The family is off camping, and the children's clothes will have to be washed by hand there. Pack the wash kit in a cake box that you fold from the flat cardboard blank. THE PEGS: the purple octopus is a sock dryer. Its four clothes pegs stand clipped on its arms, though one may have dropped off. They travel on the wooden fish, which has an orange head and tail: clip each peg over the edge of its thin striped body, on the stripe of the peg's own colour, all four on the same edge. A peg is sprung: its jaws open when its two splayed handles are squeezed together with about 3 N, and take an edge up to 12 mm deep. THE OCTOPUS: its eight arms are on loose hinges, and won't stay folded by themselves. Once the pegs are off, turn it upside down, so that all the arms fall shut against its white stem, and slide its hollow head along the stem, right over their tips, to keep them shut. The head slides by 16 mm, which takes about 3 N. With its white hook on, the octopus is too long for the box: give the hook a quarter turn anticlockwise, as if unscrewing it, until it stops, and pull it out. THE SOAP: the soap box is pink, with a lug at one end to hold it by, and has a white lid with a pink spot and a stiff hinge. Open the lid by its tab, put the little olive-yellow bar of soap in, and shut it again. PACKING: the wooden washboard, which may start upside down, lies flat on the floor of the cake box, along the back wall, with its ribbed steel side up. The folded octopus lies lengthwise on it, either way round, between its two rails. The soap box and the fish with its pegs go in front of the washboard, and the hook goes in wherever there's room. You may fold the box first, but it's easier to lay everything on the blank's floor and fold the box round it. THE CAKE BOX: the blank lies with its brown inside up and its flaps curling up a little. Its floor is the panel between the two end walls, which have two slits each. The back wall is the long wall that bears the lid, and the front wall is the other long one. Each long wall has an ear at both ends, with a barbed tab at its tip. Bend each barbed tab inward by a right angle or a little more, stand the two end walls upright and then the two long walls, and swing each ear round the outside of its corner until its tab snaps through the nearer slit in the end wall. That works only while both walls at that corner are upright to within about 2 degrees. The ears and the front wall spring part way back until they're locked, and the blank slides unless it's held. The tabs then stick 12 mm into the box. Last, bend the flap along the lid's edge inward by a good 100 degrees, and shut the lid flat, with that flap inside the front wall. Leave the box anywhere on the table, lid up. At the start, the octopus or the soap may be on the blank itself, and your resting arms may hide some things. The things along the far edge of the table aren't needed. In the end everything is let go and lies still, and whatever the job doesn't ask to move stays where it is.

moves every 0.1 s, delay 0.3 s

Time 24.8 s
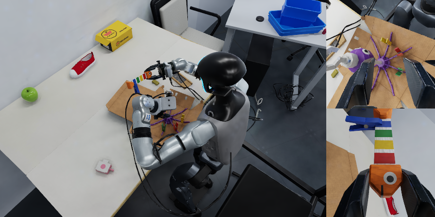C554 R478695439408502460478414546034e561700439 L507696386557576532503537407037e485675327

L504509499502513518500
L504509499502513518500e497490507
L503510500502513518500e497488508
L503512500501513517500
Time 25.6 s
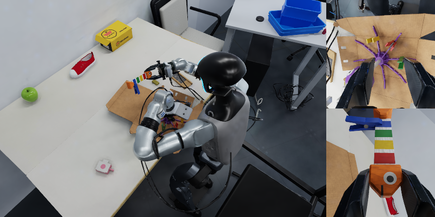C554 R478695439408502460478414546034e561700439 L513702383529594519454531417037e482669333

L496522510501514515500e496496521
L496524510500515514500
L497524510500515512500
L495520510501512512500
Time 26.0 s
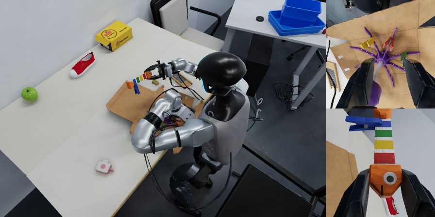C554 R478695439408502460478414546034e561700439 L514708385514598516433521429037e480671340

L494516510501509511500e500496516
L495510507501505507500e500490511
L496509506501504505500
L498510505500504504500
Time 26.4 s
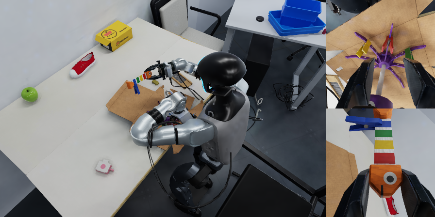C554 R478695439408502460478414546034e561700439 L515715387504599514419511443037e480672347

L498509507501505505500
L497508507501505506500e501495511
L496508507501505506500e501493510
L497508507501504505500
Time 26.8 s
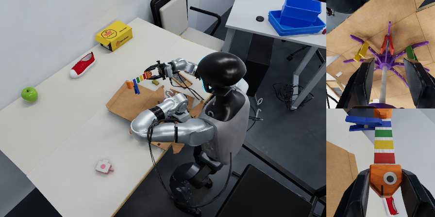C554 R478695439408502460478414546034e561700439 L515719388499599514414506449037e480670351

L498506505501502503500
L497502506
L497500505
L498500505
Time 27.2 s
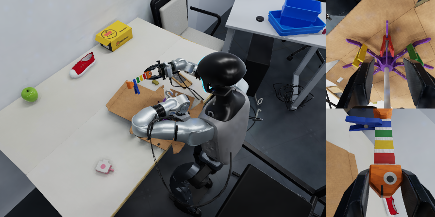C554 R478695439408502460478414546034e561700439 L514721389494599513411500455037e480669354

L498500505
L498500505
L498500504
L499500502
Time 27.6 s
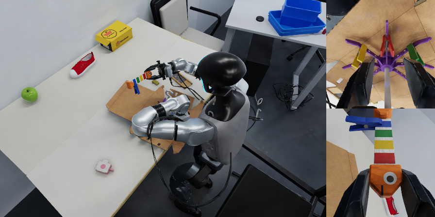C554 R478695439408502460478414546034e561700439 L514721389493599514410500456037e480669355

hold
hold
hold
R499500499492501498490 L499510502500498499500
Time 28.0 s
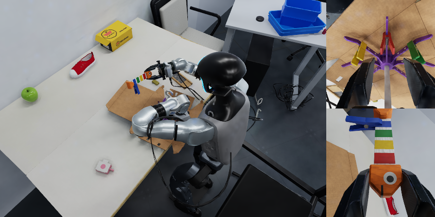C554 R478695439408502460478414546034e561700439 L514721390492599515410500455037e480669355

R498500498485501495490 L499520504500497499500
R498500497478501494490 L499524503
R498498498477502494490 L499522502
R498498498477502494490 L499515501
R498498498477502494490 L500509500
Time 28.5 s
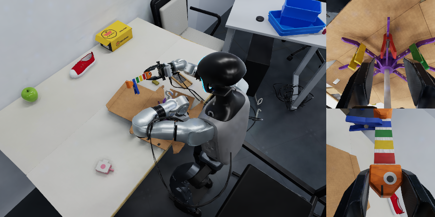C554 R477696438408501461476419554034e561701438 L513726391493599514412500453037e480672356

R498499497477502493490 L500504500
R498499497477502493490 L502502499e500495503
R498499496477501493490 L502501499e500494503
R498499497477501494490 L502501499
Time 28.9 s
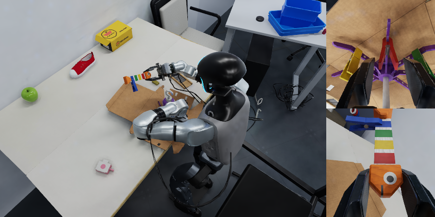C554 R477695438407498464472439574034e562704436 L513731391492599515412500452037e481675356

R498499497477502494490 L503501498499500499470
R498500497477502494490 L502500499500500499470
R498500497477502493490 L501500499500500500483
R498500497477502493490 L501500499500500500495
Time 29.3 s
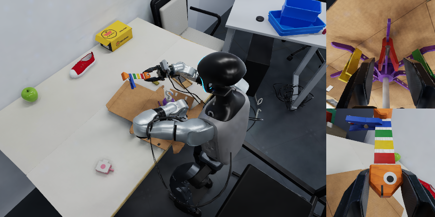C554 R476695437406496466470463588034e562705434 L513731392492599515412500452030e481674357

R498500496477501493490 L500500499500500500495
R498501496477501493490 L500500499500500500495
R499501497480501494490 L500485499
R500501497482501495490 L500470499
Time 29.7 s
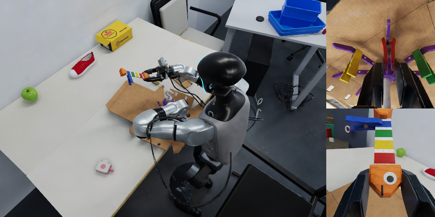C554 R475695436404495471472490595034e562707433 L513731392492599515412500452012e481674357

R500501496484501496490 L500459499500499500490
R500500497489500497490 L502471498
R500500497490500497490 L502472495500497499490
R499501497488500496490 L501467493502495500490e503471488
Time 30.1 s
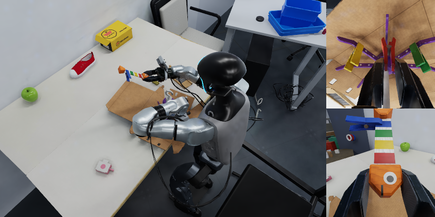C554 R474695435403495475474514596034e561708431 L513725392491598516412500452012e480670356

R499499496486500497490 L500459492503493500490e506465483
R499500496490500498490 L502473493501495499490
R499498496490500498490 L503474493500495498490
R499499496488500497490 L501468493501494500490
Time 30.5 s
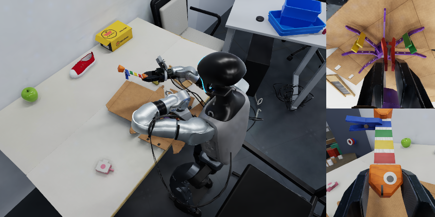C554 R474695435403496477477528593034e561709430 L512713390489598517414500449012e481661353

R499499495486500496490 L500459492503493500490
R499498495490499498490 L501472494501495499490e510480484
R499498495490499498490 L499472496502494499490e511481483
R499498495488500497490 L497468497501493499490
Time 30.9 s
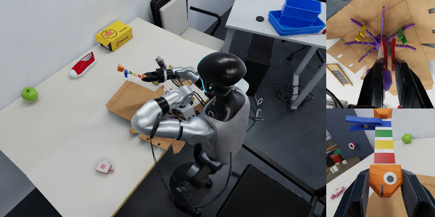C554 R473696435402497479480541589034e560709429 L513702387488597519417501443012e483652348

R498498494486500497490 L496462496502491498490
R499497494490499498490 L498472499502494498490
R499498494490499498490 L493472503504492498490
R499498494489499497490 L487469508505490498490e508492491
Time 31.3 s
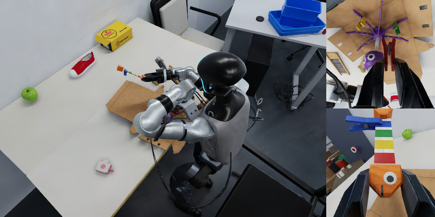C554 R473696434402498481483554582034e558710427 L512690386485597521422501438012e487646342

R498497493487499497490 L483462511508488498490e509490491
R499497494490499498490 L487474507505491497490
R499498494489499498490 L483481511505491496490
R498499494488499498490 L477480517507489497490
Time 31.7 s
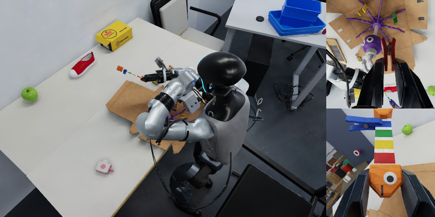C554 R473696434401499483487565575034e557711425 L509679387482595525428505431012e489643338

R498498493486499497490 L471476523509487497490
R498499493485499497490 L468480526510487498490e502495506
R498498492485499497490 L467485528511488498490e502495507
R498499492485499496490 L465488529511488498490
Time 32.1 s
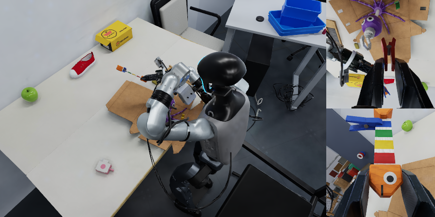C554 R472696434401500485490575565034e555711423 L503672391482594530436512424012e490642338

R498498493490498498490 L475492520507491498490
R499498493496498499490 L476499520507493499490
R499498493 L475506524507494499490
R499498493 L470509530508493499490
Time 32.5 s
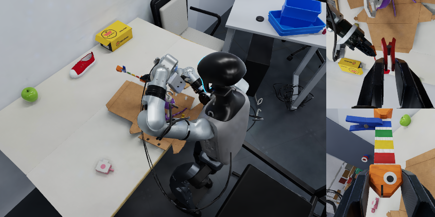C554 R472696433401502486495586551034e553711421 L493667400480591537447522418012e490641341

R499497492500497502490 L478504522507495499490e499500509
R499497492500497502490 L477504521507495499490e499500509
R499498493 L474507524507494499490
R499499496 L472509527508494499490
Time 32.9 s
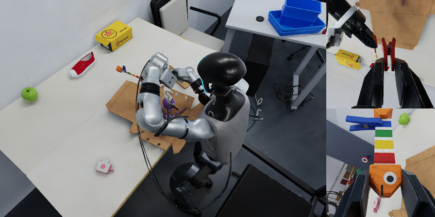C554 R472696433401504487497587550034e552711421 L486670407479589541452527417012e489642344

R500499498 L477504520507495500490
L481503517506496500490
L485505516505497500490
L487506514504497500490
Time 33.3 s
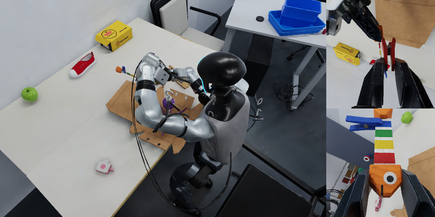C554 R472696432401502485494587550034e552711420 L478674416479586546457534416012e488644349

L489503511504497501490
L490501510504497501490
L491500509503498501490
L492500508503498500490
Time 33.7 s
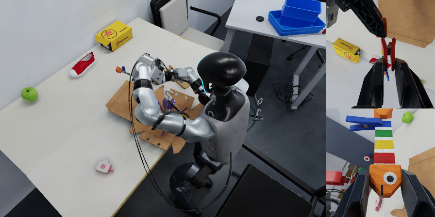C554 R472695432401502484494587550034e552711420 L474678421478585549460538417012e487646353

L493499507503498500490
L493500507503498500490
L493499507503498501490
L494497504502498501490
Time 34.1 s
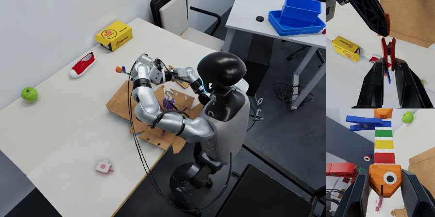C554 R472695432401502484494587550034e552711420 L472680424478584550461539417012e486647355

L495495502
L496495502
L497495502
L498495501
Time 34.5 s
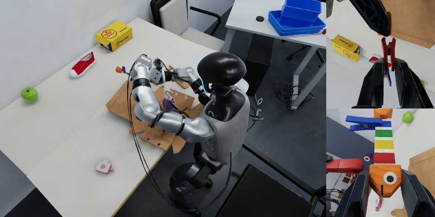C554 R472695432401502484494587550034e552711420 L471681425477583550462540417012e486648356

L498496501
L498496501
L498496501
L500497501
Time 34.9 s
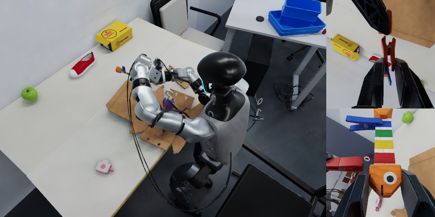C554 R472695432401502484494587550034e552711420 L471681425477583551462540417012e486648356

L501498501
L501498501
hold
hold
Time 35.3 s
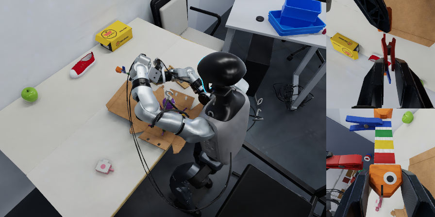C554 R472695432401502484494587550034e552711420 L470681425476583551463540417012e486648356

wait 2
L499501504501500500490
L497503507502500499490
L497503506
L497506504
L498508504
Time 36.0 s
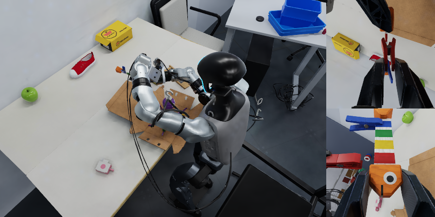C554 R472695432401502484494587550034e552711420 L470680426476582552462541417012e486648357

L498509503
L498509503
L498511503
L497511503
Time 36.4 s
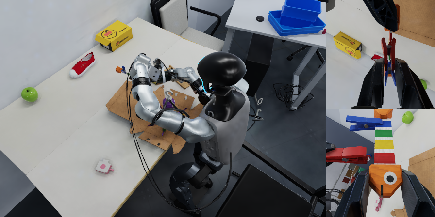C554 R472695432401502484494587550034e552711420 L470681429477581553462543418012e486648358

L497508501
L497507499
R499499498 L498506498
R499499498 L498506498
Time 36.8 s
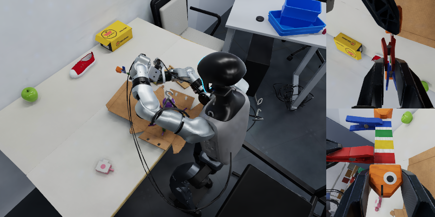C554 R472696432401502485494587550034e552711420 L470683430477581554462543418012e486649360

L498506498
L498506498
L498506498
R500498499 L498505498
R500498499 L499504498
R500497499 L499503498
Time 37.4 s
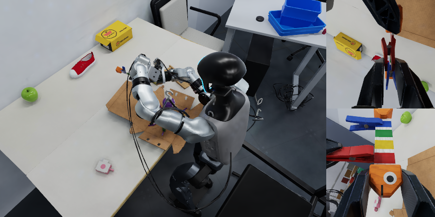C554 R472696432401503485495587550034e552711420 L469683430477581554462543418012e486649360

R500497499 L499503498
R500497499 L499502499
R500497500 L499502499
R500496500 L500494496
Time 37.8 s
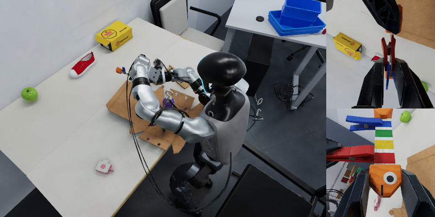C554 R472697432401504485495587550034e552711420 L469684430477581554462543418012e486649360

R500496500 L501488492
R500497500 L502488494
R500508505500502496490 L505488500
R500508506500503496490 L505490502
R500507505500502497490 L504490503503501500490
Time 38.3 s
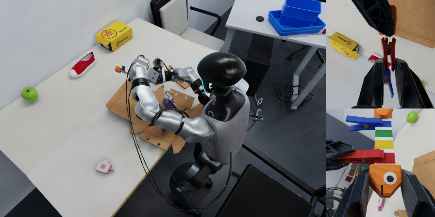C554 R472693430402499482490587549034e552711420 L468684428476582551463541417012e486649359

R500504504 L504490503503501500490
R500504503 L504490503503501500490
R501503502 L504492503
R500502499 L503494503
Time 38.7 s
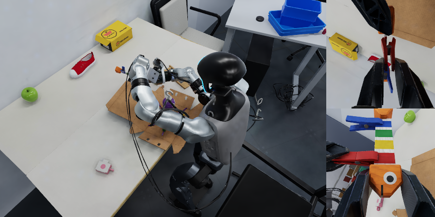C554 R472695431401501483493587549034e552711420 L468683427476583551463541416012e486649358

R500502499 L502496502
R500502499 L501498501
R500502498
R500501499
